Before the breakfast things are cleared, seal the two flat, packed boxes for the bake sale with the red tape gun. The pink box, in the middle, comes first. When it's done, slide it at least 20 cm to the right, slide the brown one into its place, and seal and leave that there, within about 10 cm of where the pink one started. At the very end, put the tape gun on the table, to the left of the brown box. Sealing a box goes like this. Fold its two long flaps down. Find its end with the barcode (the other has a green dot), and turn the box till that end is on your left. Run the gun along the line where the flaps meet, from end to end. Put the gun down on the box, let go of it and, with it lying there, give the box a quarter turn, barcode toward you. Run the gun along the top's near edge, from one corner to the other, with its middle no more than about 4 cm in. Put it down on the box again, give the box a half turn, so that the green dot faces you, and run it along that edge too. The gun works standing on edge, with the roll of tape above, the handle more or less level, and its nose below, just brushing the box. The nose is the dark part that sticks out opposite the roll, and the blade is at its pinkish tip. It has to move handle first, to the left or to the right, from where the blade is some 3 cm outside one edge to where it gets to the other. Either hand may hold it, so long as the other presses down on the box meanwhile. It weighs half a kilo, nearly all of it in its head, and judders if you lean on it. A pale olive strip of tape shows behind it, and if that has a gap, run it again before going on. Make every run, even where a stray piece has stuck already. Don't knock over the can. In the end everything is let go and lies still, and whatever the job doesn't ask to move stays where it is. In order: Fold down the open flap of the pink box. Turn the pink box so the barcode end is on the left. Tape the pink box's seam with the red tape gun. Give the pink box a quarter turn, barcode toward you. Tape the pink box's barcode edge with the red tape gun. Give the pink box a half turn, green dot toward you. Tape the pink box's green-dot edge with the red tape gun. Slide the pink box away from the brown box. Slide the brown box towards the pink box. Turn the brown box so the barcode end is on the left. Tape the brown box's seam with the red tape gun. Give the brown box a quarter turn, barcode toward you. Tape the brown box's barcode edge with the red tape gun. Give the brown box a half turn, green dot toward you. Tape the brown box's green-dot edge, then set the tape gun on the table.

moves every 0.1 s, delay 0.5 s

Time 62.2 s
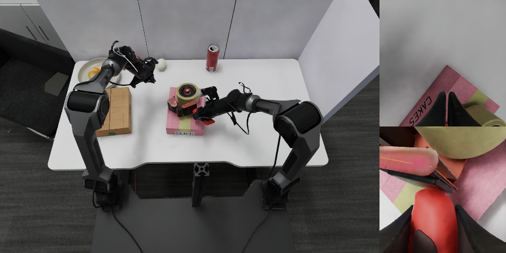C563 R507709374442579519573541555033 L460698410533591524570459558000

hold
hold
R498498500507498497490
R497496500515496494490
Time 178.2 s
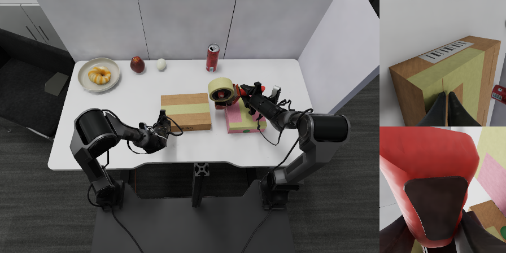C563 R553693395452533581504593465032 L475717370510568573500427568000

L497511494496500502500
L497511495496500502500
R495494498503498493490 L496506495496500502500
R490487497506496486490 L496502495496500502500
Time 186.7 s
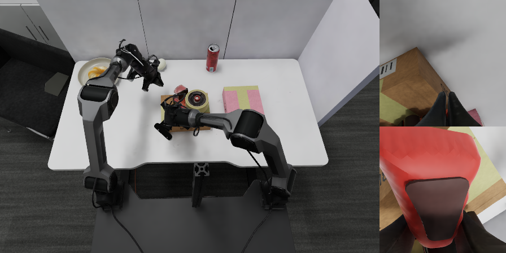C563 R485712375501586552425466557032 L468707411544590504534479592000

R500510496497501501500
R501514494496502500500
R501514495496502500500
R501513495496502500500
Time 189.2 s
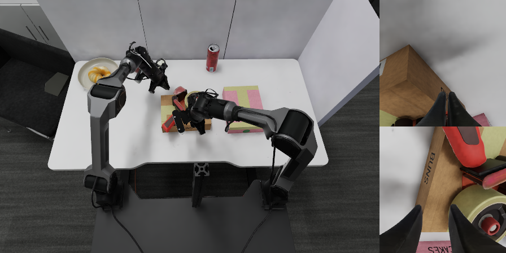C563 R503699363486594530469467589023 L474713411543590498539483591000

R514511502493518511500 L503501499
R511508502495515509500
R507508502497511507500
R504507502498508505500
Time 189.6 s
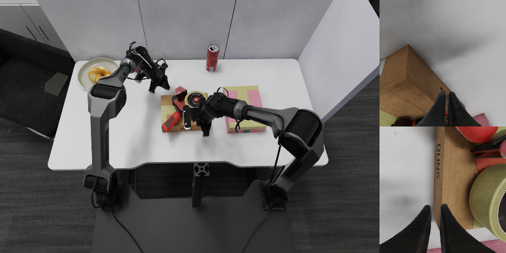C563 R509704362479595522493476597006 L475714411543590498539484590000

R503507502499507504500
R503507502499506503500
R503509502499506503500
R503509502498505503500
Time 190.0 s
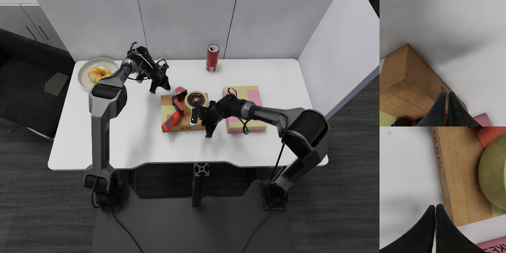C563 R514708362474595519513484598000 L475714411543590497540484590000

R503507502499504503500
R502506501499503502500
R501505501
R501504501
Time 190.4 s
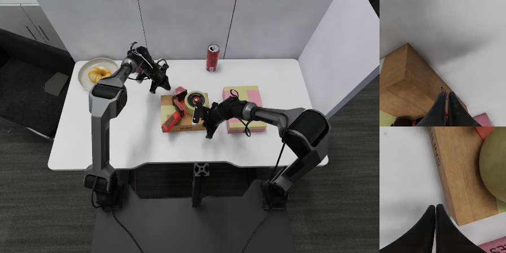C563 R515710362472594519519486597000 L475714411543590497540484590000

R501504501
R501504501
R501503501
R501502501
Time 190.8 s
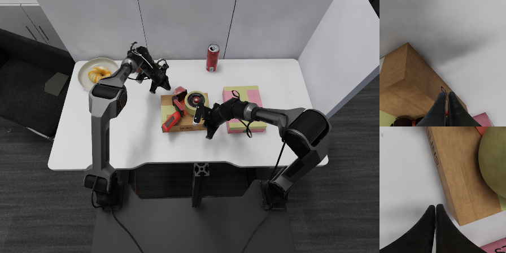C563 R515711362470593519523487597000 L475714411543590497540484590000

hold
hold
hold
R499510498498501502500 L500509501498499501500
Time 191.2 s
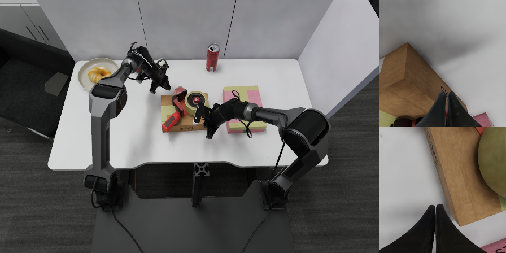C563 R515712362470593520524488596000 L475714411543590497540484590000

R497519496496502505500 L499519501496497503500
R498526499495504506500 L499527500495497503500
R499528502496505506500 L498530498495496504500
R500519511498504504500 L498522492497497503500
R500510517500502503500 L498514487499498503500
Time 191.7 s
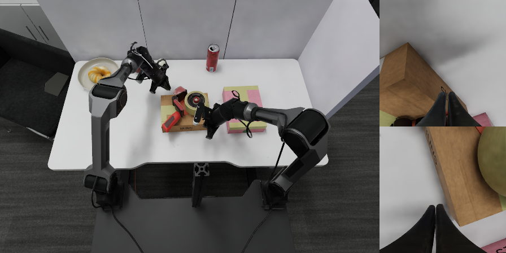C563 R515712362470593519524488596000 L475714411543590497540484590000

R504503518502501501500 L493508486499497503500
R506498518503500501500 L490503487499497504500
R509497521504500501500 L485503482497495505500
R512496525504499500500 L481504477496494506500
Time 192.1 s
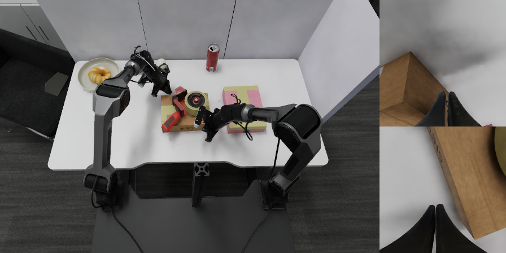C563 R515721362465592515529495596000 L476722410542590492539491592000

R513496533503501501500 L479505472495492506500
R513495538502502501500 L478507468494491506500
R511494541501503502500 L480508465493490505500
R508493542500503502500 L483508462493489504500
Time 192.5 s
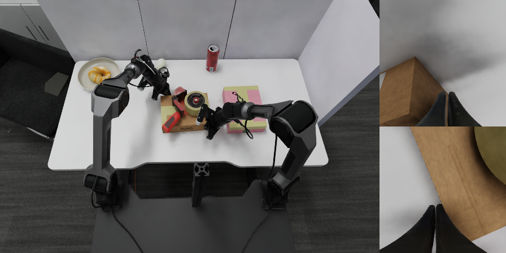C563 R517723366464592516530495595000 L475724408540591495535490593000

R504493542499503503500 L488508459493489503500
R502492542499502504500 L491507458493489501500
R499492542499501504500 L497507456493490500500
R496491541498501504500 L502506455494489498500
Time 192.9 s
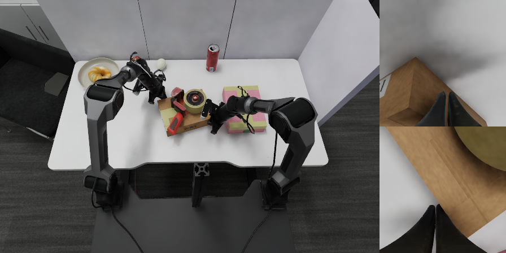C563 R522724373465592515530496595000 L470722402537593498526492596000

R492492538498501504500 L508505455494490497500
R490492533498501504500 L513504458494491496500
R491493522499500503500 L512502470496494497500
R491494517 L512501475497495497500
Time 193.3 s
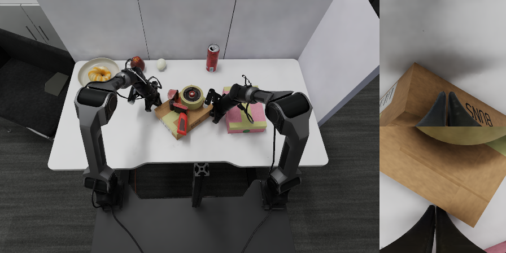C563 R524725385463592512533501594000 L465723393535594500513495599000

R490495513499499502500 L511500479497496498500
R490494512 L511500480498496498500
R491495509 L510500483498496498500
R492495505 L507500488498497498500
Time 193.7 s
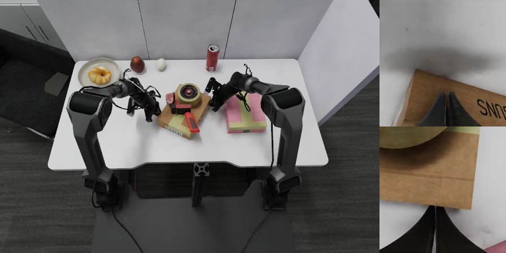C563 R523724397459591511536505593000 L466723381538593501503498600000

R492495504500499502500 L507500489498498499500
R492495504 L507500489499498499500
R491495504 L508500488499498499500
R490495505 L508500487498498498500
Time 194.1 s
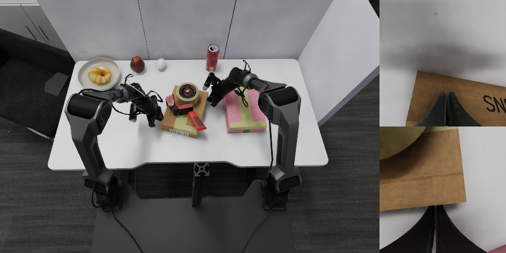C563 R522724403458590512536505593000 L469723376540592501499500600000

R490495503 L507500489498498498500
R491495500 L505500492
R492496498 L503500494
R493496497 L502500495
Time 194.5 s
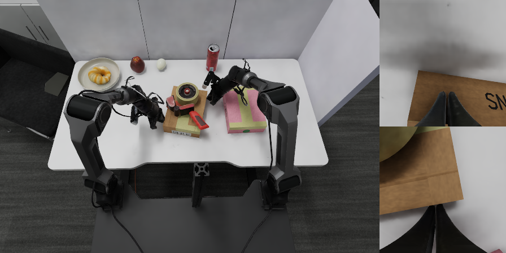C563 R521724405458590512537505593000 L471723374541591501497500600000

R493496497 L502500495
R493496497 L502500495
R494496497 L502500496
R495497497 L501500498
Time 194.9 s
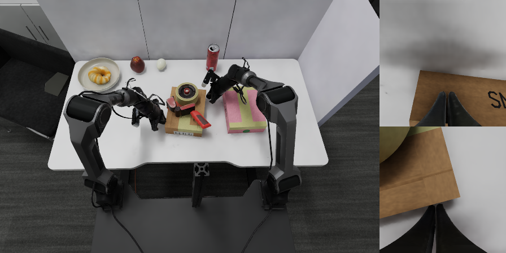C563 R521724407457589513537504593000 L472723372542591501495501600000

R496498497
R497499497
R498499497
R498499498
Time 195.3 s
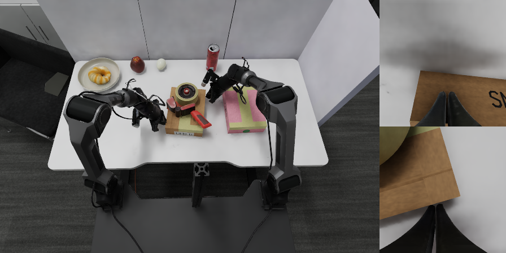C563 R520723407457589512537505593000 L473723371542591501495502600000

R498499498
R498499498
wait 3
R504492499 L494489502
R508484499 L488478502
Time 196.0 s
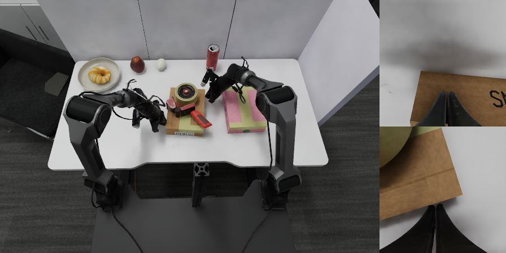C563 R519723407457589512536505593000 L473723370542591500495502600000

R515474499 L480465506502502501500
R522468502 L474459510504506502500
R524467497502506502500 L476469517508512504500
R524469491501510504500 L480480522510516505500
R520477484500515507516 L485488526512519506500
R513483479499518509516 L486492527513520506500
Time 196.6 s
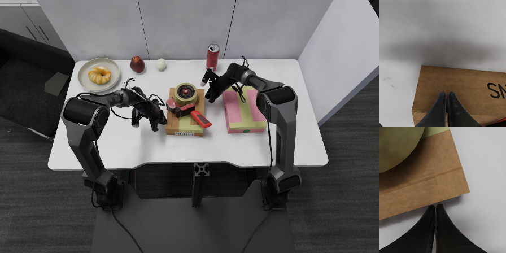C563 R519720405456589509534507594000 L473719370544590501495502600000

R508486478500519509529 L486496528513521506500
R506486481501521509520 L486497528513521507500
R504486482501520509525 L487495528513521507500
R503486482499520509516 L487494529513520507500
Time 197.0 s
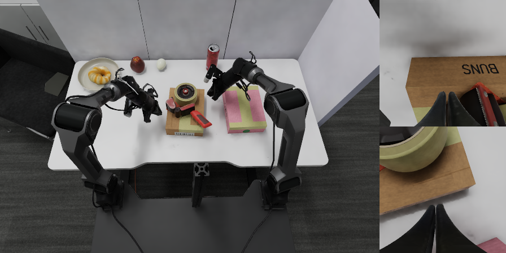C563 R521708399452587509535509593003 L468708376542591504506493600000

R502489485497519509517 L486494529512520507500
R500493487494519508510 L486495529512520508500
R498499487493518507505 L486495529513520508500
R497503487492518507500 L486495529513520508500
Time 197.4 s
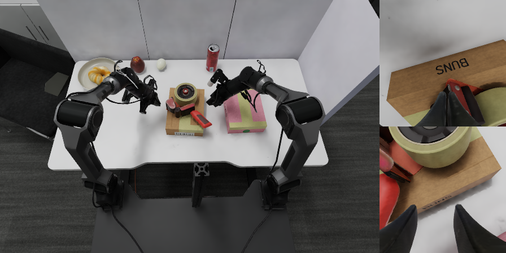C563 R520702387445582514548517586039 L466705385540591510528478594000

R502504496495514504500 L487498520509514507500
R503507498496513502500 L487499517507512506500
R504509499497512501500 L487499516506511506500
R505511499497513501500 L488499517507511506500
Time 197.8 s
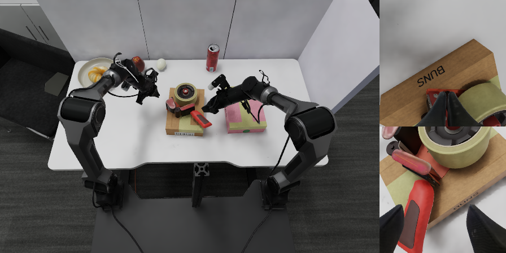C563 R516698378439577518558528576059 L465702395538591515548467581000

R505510500498511500500 L488499515506509505500
R506509506500509499500 L488500513505508505500
R507509511501508499500 L488500512504507505500
R508510513502507498500 L488501512504507505500
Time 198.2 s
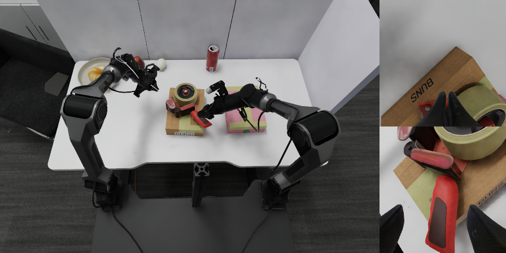C563 R513698371436575517564539567060 L464700401537591519561461569000

R508512513502506498500 L488501511504507505500
R508515513502505497500 L488501511504507505500
R508515512501505497500 L488501511504506504500
R510513512501505497500 L489501508503504504500
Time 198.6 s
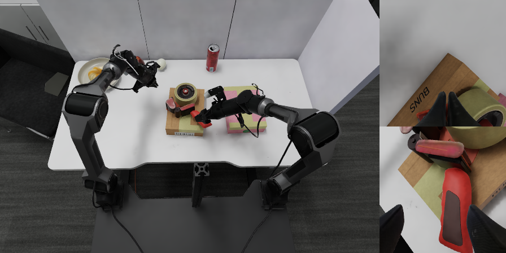C563 R510700367436575518567543561060 L463699405536591522569459560000

R512511512501505496500 L489502506501502503500
R512510512501505496500 L490503504501501503500
R512509511501505496500 L490503504501501503500
R513509511502504496500 L490503503500501503500
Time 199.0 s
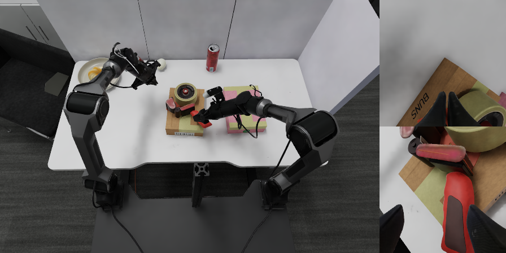C563 R509701368435574519567543560060 L463698408536591523573458553000

R511508509502503497500 L490503503
R508506506501502498500 L491503503
R505503504 L494502502
R502501502 L497501501
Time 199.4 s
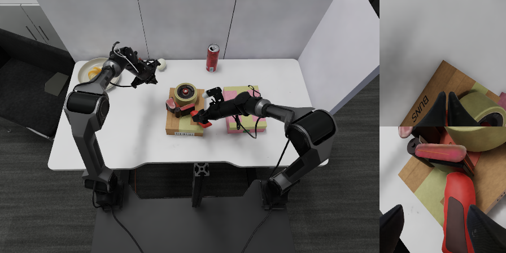C563 R508702368435574519568544559060 L463697409536591523575457551000

hold
hold
hold
R494508502
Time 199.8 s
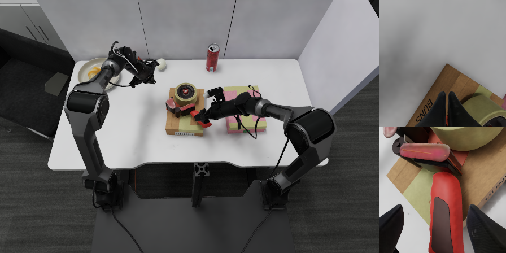C563 R511704370438575522570541558060 L460698409534591523576459551000

R488515505500499500500
R483521506500499501494
R479520507500499502494
R481515507501500502493
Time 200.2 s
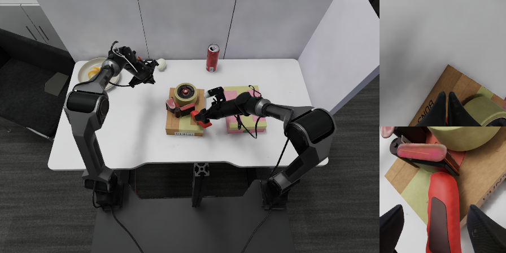C563 R511704370438575522570541558060 L460698409533591523576459550000

R484511506
R488506505501500501495
R489504504
R494502501500500501493
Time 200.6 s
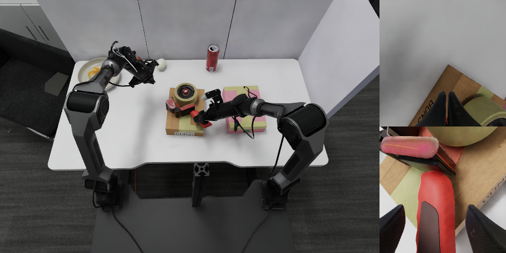C563 R509711372439577521571540558056 L460698409533591523576459550000

R498499498499500501495
R498499497499500501460
R498499497499500501460
R498499497499500501468
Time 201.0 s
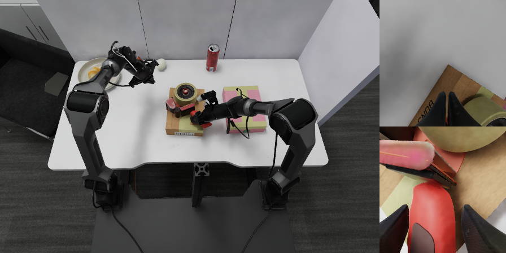C563 R505715374439576522571539559048 L460698409533591523576459550000

R498499497499500501468
R498499497499500501468
R497492497
R496486498500500502490
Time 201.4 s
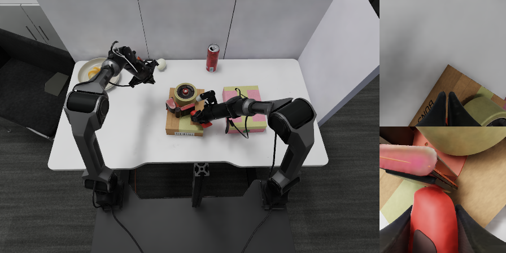C563 R505715374439576523571539559033 L460698409533591523576459550000

R495477499
R495468500
R496461501
R496456503502500503490
R494460505504499504490
R492465507506498504490
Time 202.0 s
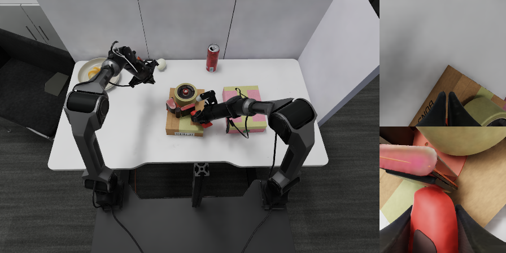C563 R505715374439576522571539559033 L460698409533591523576459550000

R491470509507498504490
R491473509507499504490
R491473510507499505490
R491473510507499505490
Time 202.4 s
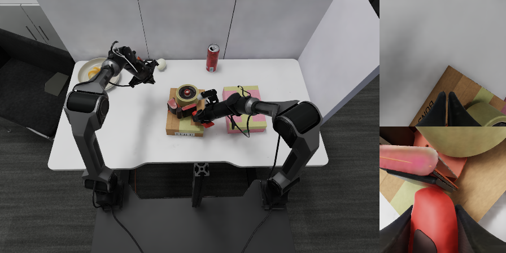C563 R507711372442579519573541555033 L460698409533591523576459550000

R492477509506499504490
R495484506504500503490
R498493502
hold
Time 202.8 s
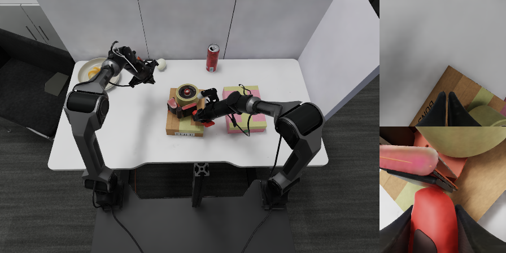C563 R507709371442579519573541555033 L460698409533591523576459550000

hold
hold
hold
hold
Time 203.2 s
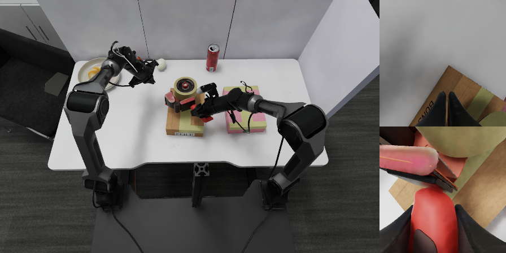C563 R505703374439576523571540558033 L460698409533591523576459550000

hold
R499499500507498497490
R497497500514495494490
R497495501520494492490
